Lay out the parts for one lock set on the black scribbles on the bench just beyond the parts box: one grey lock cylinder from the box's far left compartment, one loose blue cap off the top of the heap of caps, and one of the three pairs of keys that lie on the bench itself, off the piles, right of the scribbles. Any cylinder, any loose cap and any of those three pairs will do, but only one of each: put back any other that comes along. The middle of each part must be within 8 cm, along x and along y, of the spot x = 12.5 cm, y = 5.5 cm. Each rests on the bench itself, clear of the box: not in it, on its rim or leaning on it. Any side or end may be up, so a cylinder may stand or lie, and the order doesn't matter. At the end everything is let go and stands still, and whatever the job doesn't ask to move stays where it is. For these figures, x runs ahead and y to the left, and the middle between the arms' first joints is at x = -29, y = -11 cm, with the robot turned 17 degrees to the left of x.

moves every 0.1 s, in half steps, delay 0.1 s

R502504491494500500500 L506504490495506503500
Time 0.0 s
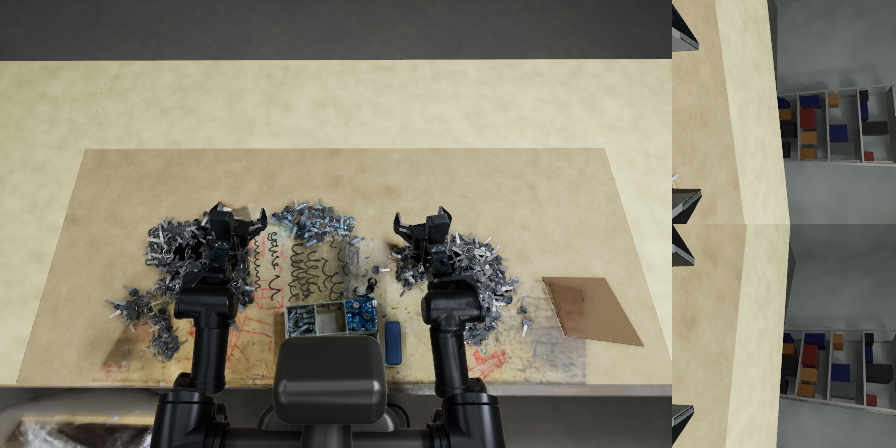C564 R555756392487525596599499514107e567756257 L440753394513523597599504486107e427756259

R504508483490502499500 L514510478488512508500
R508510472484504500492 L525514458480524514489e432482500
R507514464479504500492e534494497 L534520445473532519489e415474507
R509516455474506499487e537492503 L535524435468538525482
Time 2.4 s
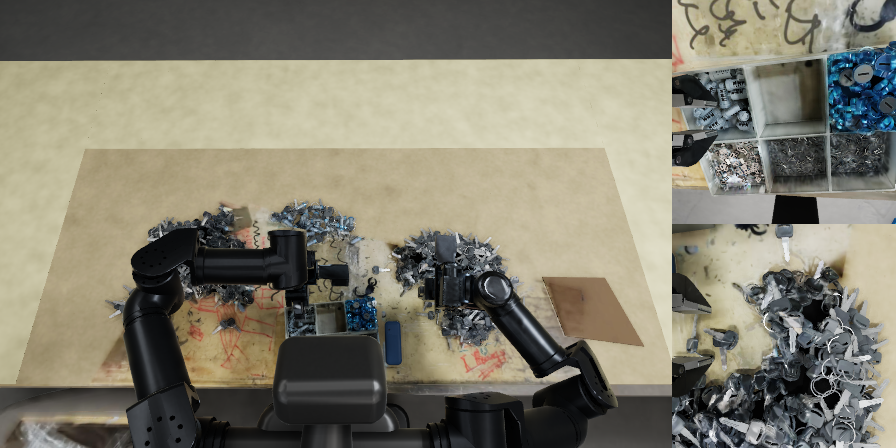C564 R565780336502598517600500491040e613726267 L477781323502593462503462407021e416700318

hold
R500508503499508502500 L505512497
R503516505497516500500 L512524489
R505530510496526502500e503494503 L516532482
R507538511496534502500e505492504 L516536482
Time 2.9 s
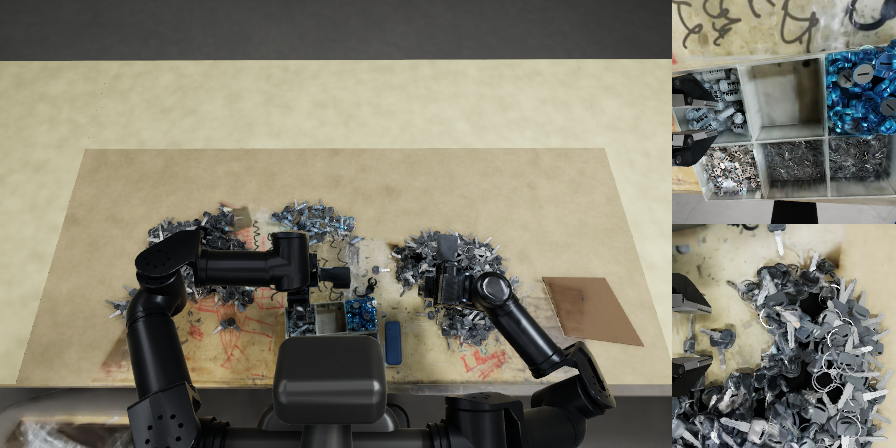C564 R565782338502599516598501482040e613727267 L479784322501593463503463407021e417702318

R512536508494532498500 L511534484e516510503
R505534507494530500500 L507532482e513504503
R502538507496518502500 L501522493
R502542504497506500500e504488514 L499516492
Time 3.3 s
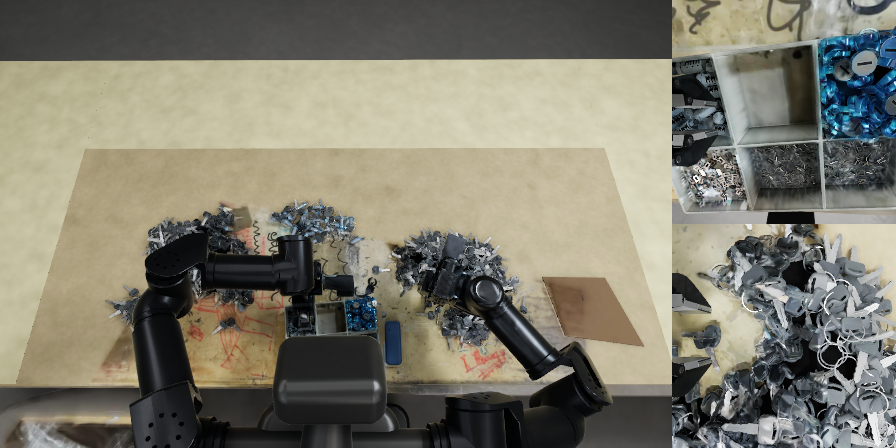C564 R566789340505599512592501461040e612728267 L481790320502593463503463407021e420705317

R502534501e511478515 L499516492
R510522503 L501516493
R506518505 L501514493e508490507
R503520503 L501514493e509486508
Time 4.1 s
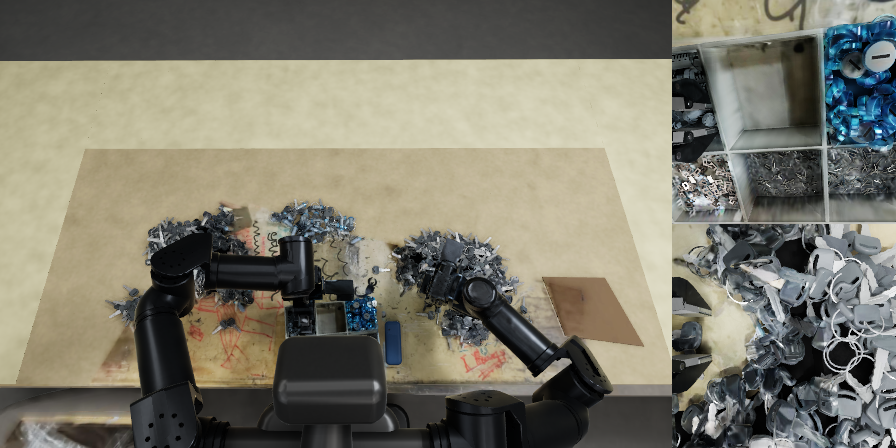C564 R567798341505599511591500459033e613726270 L481795318501593463504463407014e421705318

R500500500500500500488 L501498498500500500493
R500500500500500500488 L501498498500500500495
R500500500500500500488 L503500497498500499495
R500500500500500500494 L503500497498500499504
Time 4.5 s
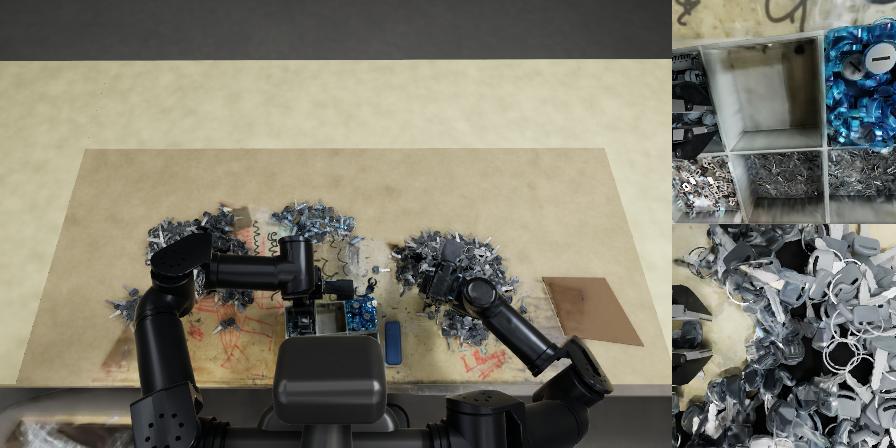C564 R567798341505599511591500459026e613725270 L480795318501593463504463407012e421705318

R500500500500500500494
R499482502500500500494 L499480504
R499464502500500500504 L498462511
R495446509 L493444518
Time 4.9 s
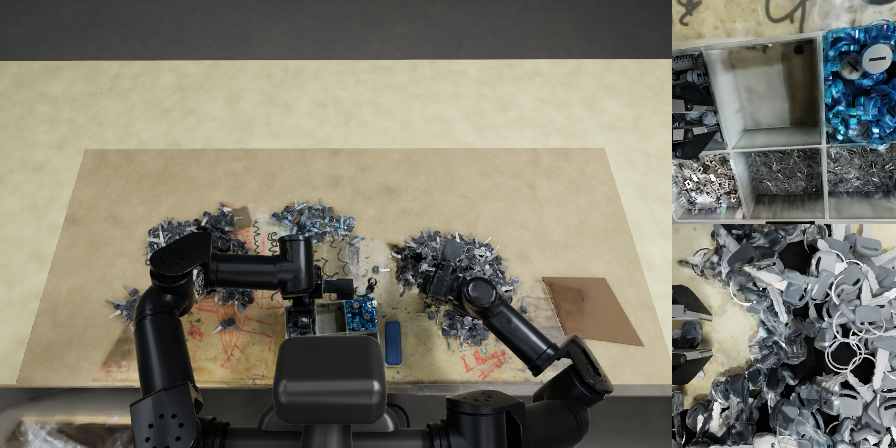C564 R567796340505599510591500459026e614725270 L480792319501593462504462408012e420703318

R491440511e516468519 L486438520e487440510
R487450512e513466522 L484446515e488440508
R494460510 L481460516
R495478506 L489480507
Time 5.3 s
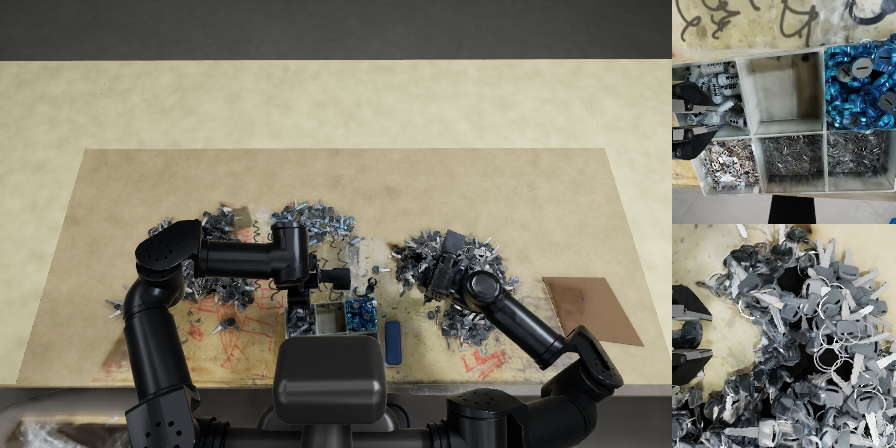C564 R565786342505599511591500459026e616720272 L478782321502592462504462408012e418694320

R497492503 L496494502
hold
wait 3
R479502509500494500500 L494500513505500494500
R459502517500488500500 L489500528512498489500
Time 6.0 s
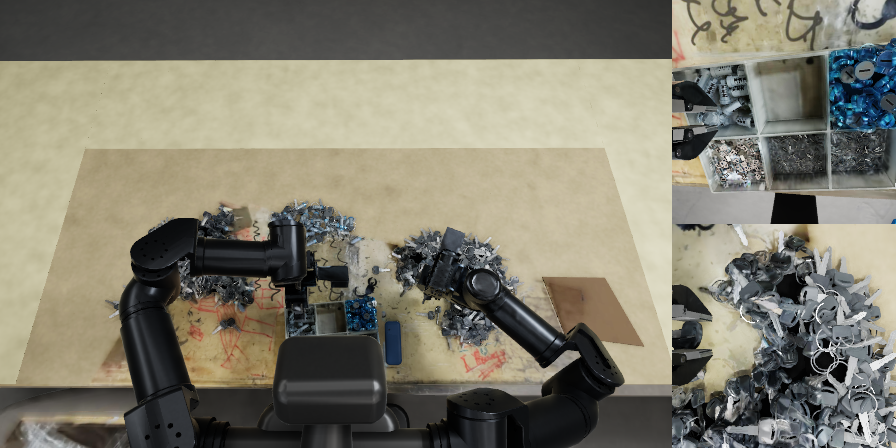C564 R564784342505599511591500459026e615720274 L477780322503593463503463407012e416692319

R423504532500478500500 L481502550520494483500
R400506543500470500500e442514580 L482502564525494474500
R378506551502466501500e429504595 L482502577528492471500
R378500556503464500500 L482502582528492471500
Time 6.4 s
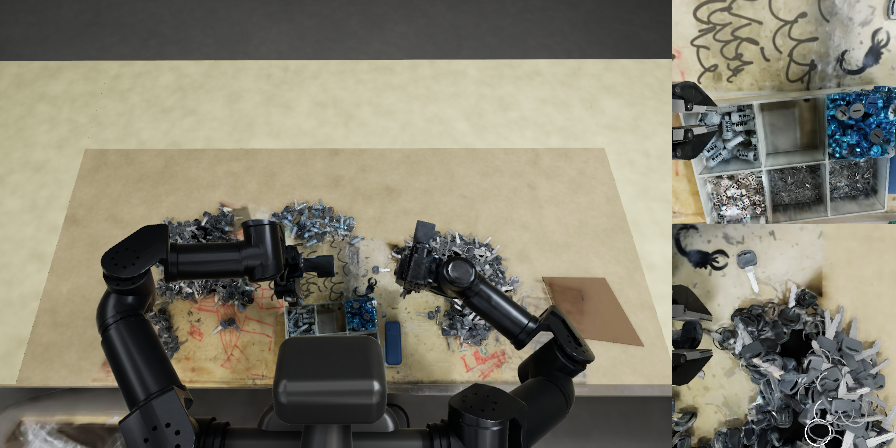C564 R548786348503599511597500475026e605724285 L474781334518596478502477403012e405691314

R372500557502464501500 L493506589525492474500
R371502555502464501500 L503510595522492477500
R371502555502464501500e391468591 L507530577516494482500
R372502554503464500500e382452586 L504548556510496488500
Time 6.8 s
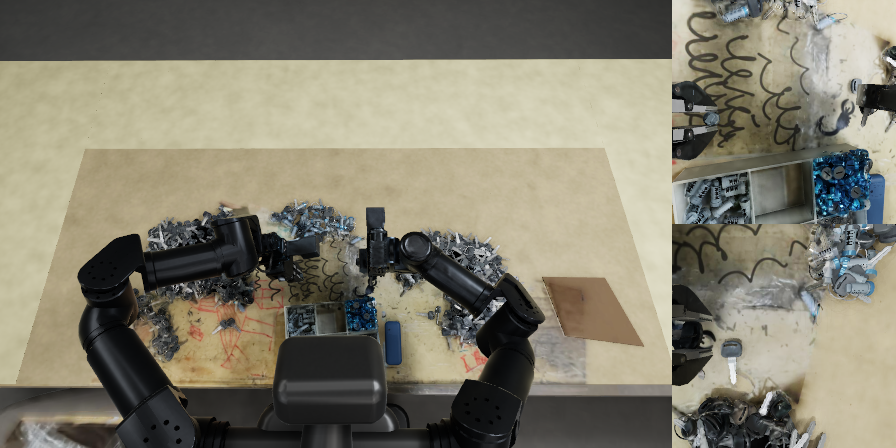C564 R522788358499599511600501501026e585724302 L474782352537593496503495400012e398694309

R396510551503468497500 L503554527504498495500
R411522542501474498500 L499552507
R451530524501488498500 L499540502
R481530507 L498530499
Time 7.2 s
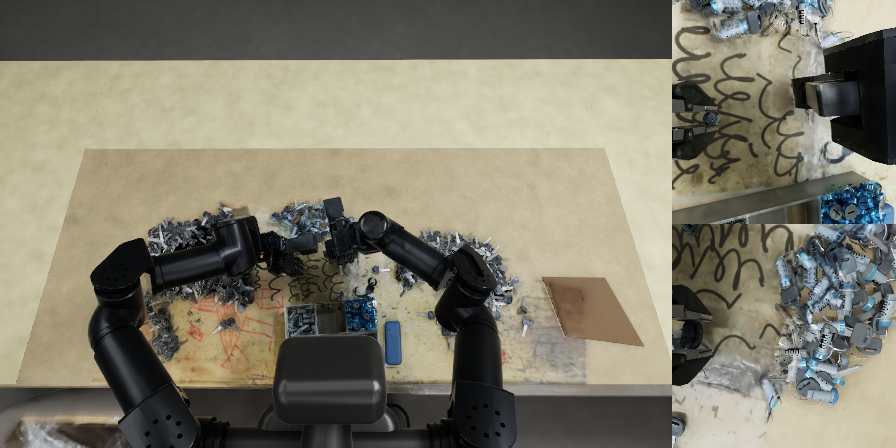C564 R502792367496599512598501521026e565717314 L475791358541591499504498400012e400699309

R499532502 L500522500
R501530498 L500522500
R500518497 L500514500
R500508497 L500508500
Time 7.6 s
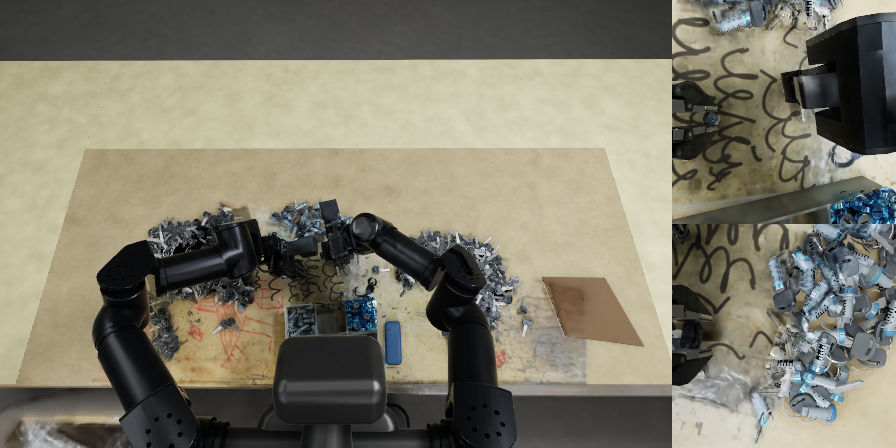C564 R501797367496599512598501522026e560717315 L475795357540591499504497400012e401702309

hold
hold
hold
R500502500500500500514 L500502500502500501519
R500502500500500500513 L500502500500500500518
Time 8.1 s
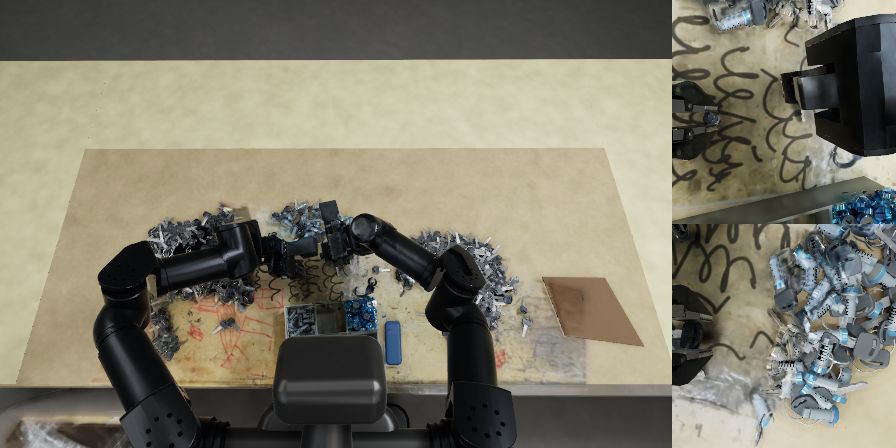C564 R501797367497599512598501522026e560718315 L475796357540591499504497400012e401702309

R500500500500500500509 L501500498500500500513
hold
hold
hold
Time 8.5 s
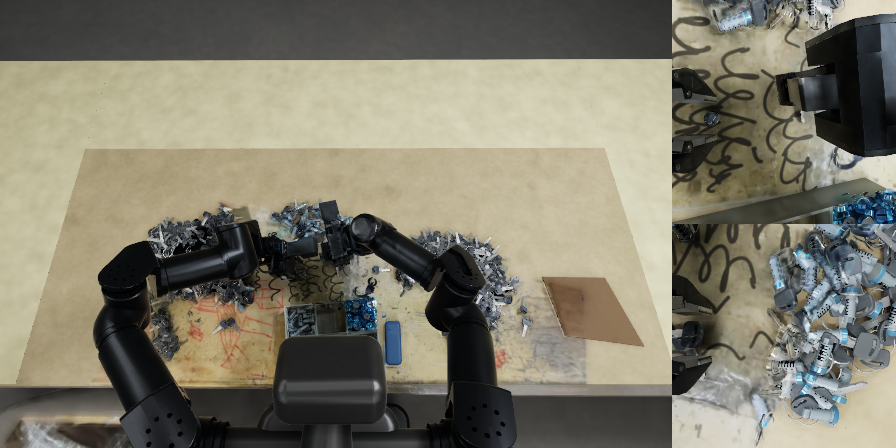C564 R501797367497599512598501522037e560718315 L475796358540592500504498400029e401702309

hold
R501478498 L500480500
R501454498 L500458500
R504442493500488500500 L484434510
R506440484500476500500 L467422514
R511452478501456498500 L432430524
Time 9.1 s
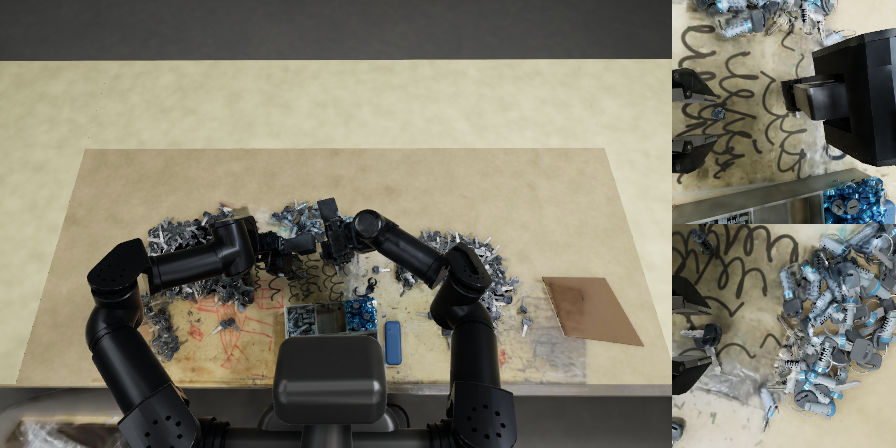C564 R501789365497599511596500528037e563716315 L473787357540592499504497400029e397698308

R514466475500442497500 L409438530
R516474472500438497500 L404454529
R515474468500436497500 L418460525
R517474465501436496500e517454514 L442472519e475496474
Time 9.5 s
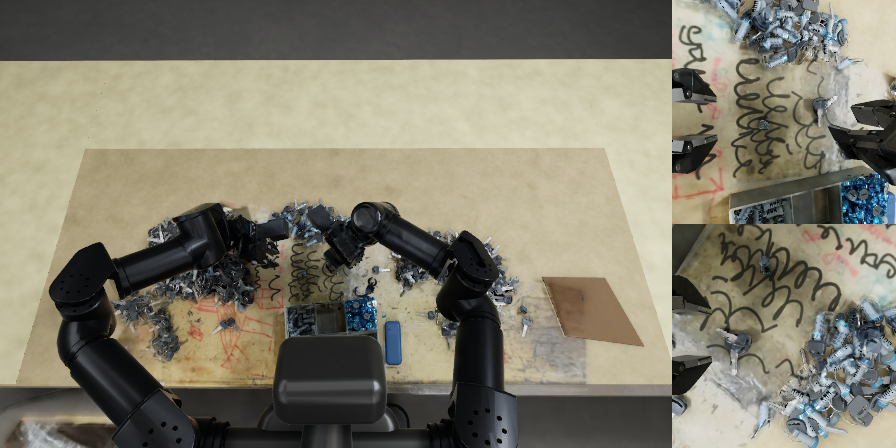C564 R504783358494600507576500565037e565709318 L456776361540591499503497400029e389691302

R514474465500438497500e522452514 L457480516e484502481
R521474466502436494500 L482492506
R518474463501436496500 L492496503
R517478459500436497500
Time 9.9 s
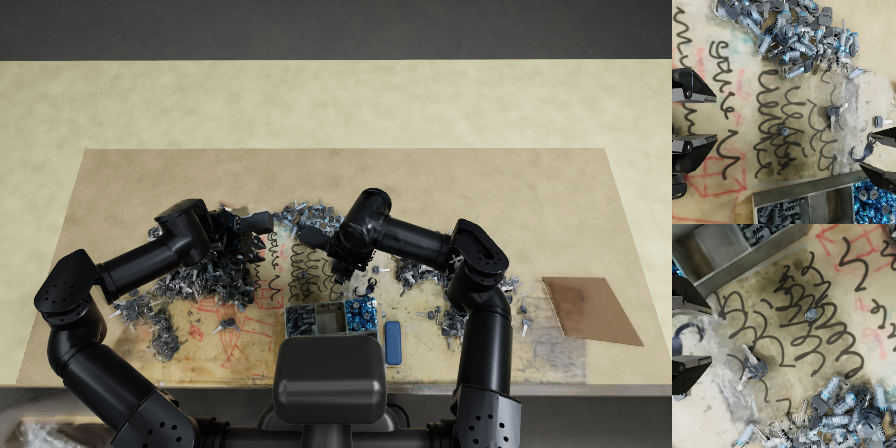C564 R506779350493600503539500592037e569701320 L449773363540592499504498400029e385690299

R520478462501436496500e535402509
R527482462502436494500e527398505
R533484470504436493500
R532492459503442490494
